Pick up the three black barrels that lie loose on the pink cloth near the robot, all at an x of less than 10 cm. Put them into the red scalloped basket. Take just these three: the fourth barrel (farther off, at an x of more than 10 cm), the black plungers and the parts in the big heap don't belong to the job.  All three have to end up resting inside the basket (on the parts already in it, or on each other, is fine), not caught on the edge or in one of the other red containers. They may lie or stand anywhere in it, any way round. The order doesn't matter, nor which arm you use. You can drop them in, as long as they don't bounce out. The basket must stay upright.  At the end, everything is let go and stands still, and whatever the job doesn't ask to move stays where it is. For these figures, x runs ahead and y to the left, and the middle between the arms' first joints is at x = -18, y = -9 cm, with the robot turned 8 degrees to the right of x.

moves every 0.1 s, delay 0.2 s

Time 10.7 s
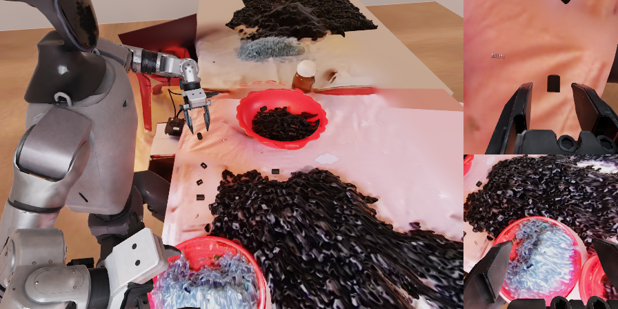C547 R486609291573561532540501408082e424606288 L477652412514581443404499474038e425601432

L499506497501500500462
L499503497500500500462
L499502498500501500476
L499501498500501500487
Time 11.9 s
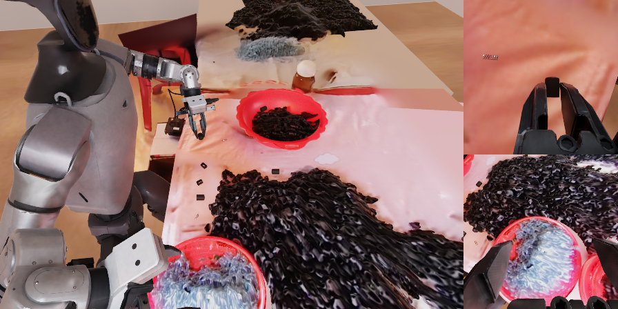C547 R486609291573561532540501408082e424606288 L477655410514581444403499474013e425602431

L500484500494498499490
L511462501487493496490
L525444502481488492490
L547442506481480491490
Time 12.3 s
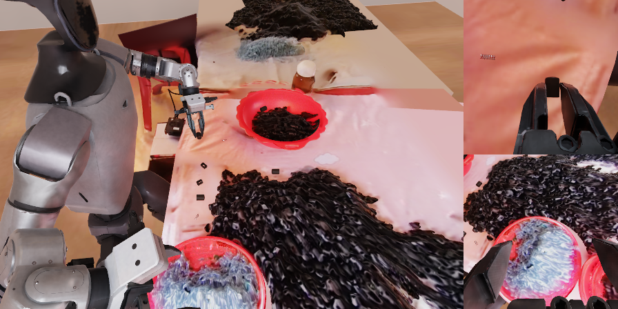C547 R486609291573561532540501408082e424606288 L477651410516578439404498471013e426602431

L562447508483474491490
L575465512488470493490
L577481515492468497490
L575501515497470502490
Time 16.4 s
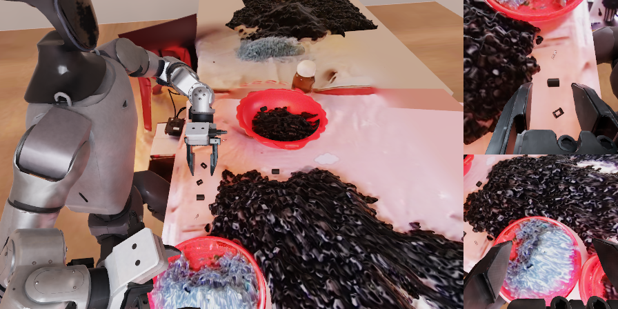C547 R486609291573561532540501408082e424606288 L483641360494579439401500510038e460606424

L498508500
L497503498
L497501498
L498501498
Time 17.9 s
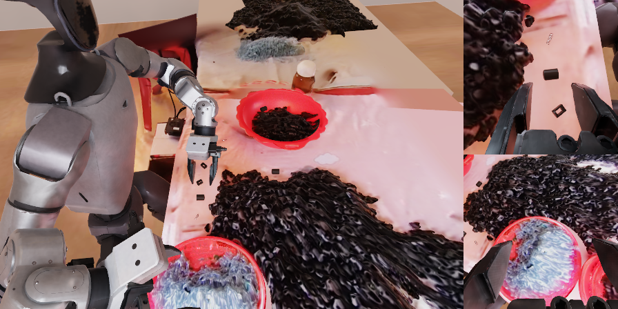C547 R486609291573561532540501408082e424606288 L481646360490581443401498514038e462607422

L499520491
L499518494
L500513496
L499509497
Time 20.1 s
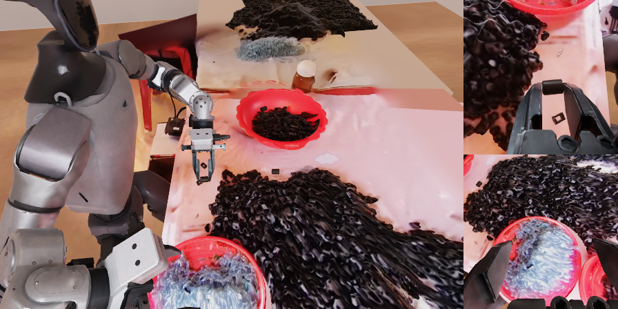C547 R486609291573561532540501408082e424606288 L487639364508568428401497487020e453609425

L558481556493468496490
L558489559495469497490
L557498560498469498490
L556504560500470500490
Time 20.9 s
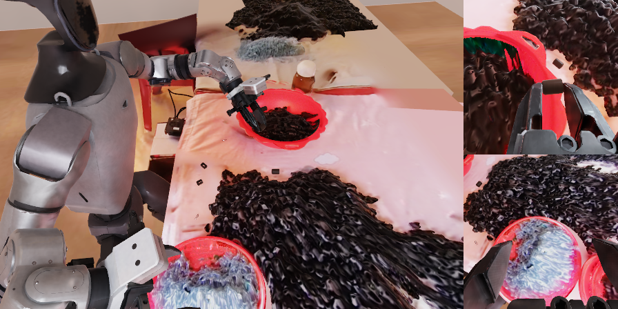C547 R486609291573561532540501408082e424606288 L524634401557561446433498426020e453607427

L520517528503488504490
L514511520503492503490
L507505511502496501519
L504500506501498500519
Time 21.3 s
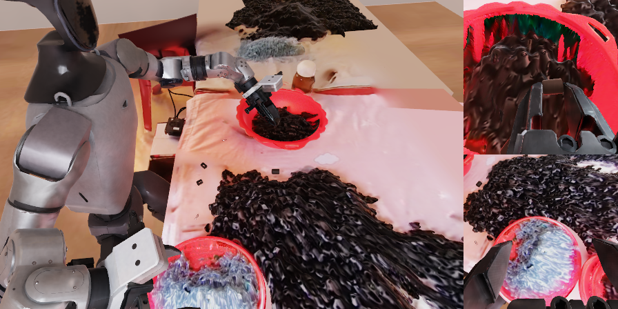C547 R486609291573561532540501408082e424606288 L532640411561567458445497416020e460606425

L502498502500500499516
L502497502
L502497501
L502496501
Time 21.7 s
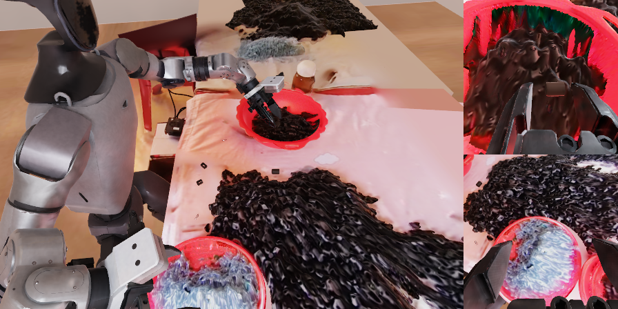C547 R486609291573561532540501408082e424606288 L533641412562567459447497415037e461606424

L502496501
L501497501
L501498501
hold
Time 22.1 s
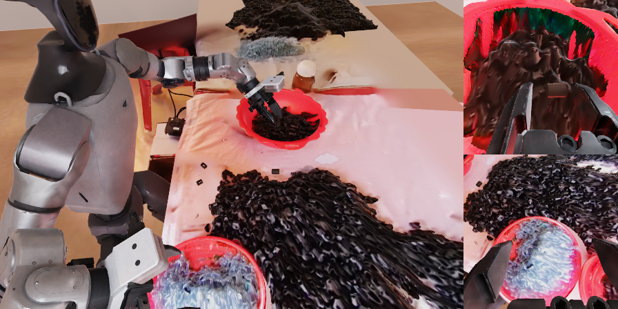C547 R486609291573561532540501408082e424606288 L533640412562567459447498415037e460606424

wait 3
L497490502
L495480504499500498500
L484464509497500495500
L475455511494500493500
L476460511494500492500
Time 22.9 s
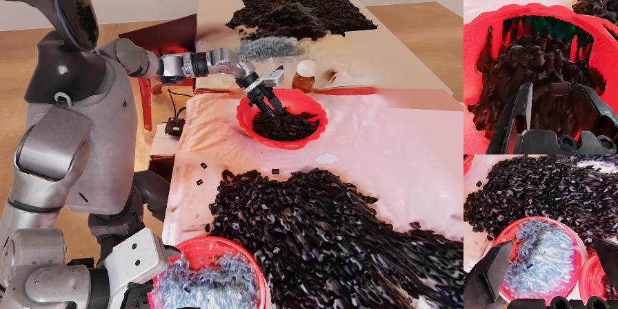C547 R486609291573561532540501408082e424606288 L532635415564566460447500415037e458604427

L483469506494501492500
L491484502495501495500
L497491501497500497500
L499497499
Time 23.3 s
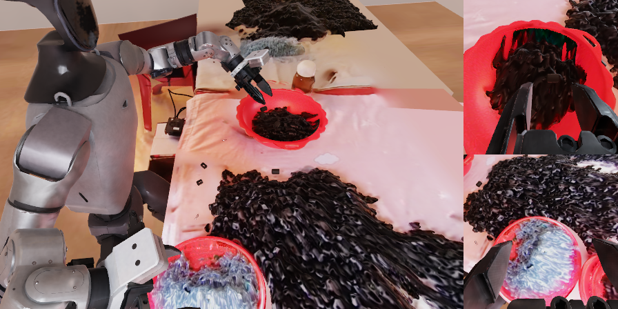C547 R486609291573561532540501408082e424606288 L524624419568559457447499415037e451602431

L499500500
hold
L499501499
hold
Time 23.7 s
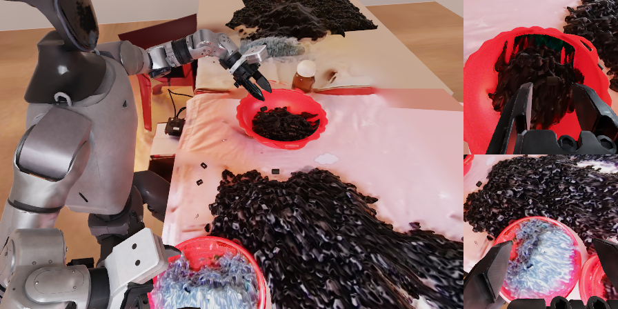C547 R486609291573561532540501408082e424606288 L525623419569557456447499415037e450602431

hold
hold
hold
hold
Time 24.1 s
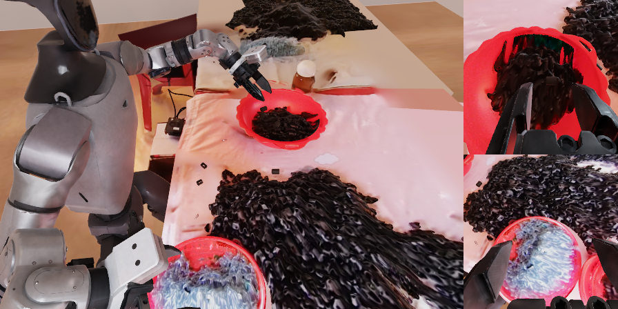C547 R486609291573561532540501408082e424606288 L524623419569557456447499415037e450602431

hold
hold
hold
hold
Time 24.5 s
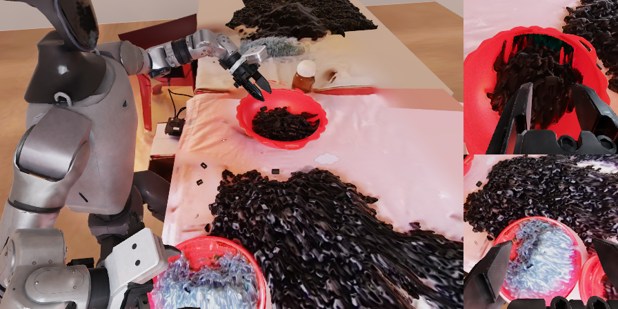C547 R486609291573561532540501408082e424606288 L524623418569557456447498415037e449602431

hold
hold
hold
hold
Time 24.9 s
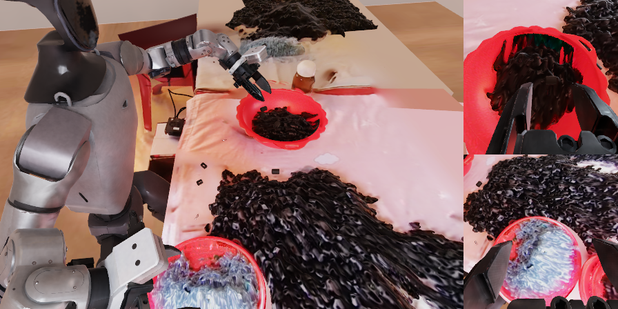C547 R486609291573561532540501408082e424606288 L524623418569557456447498415037e449602431

done
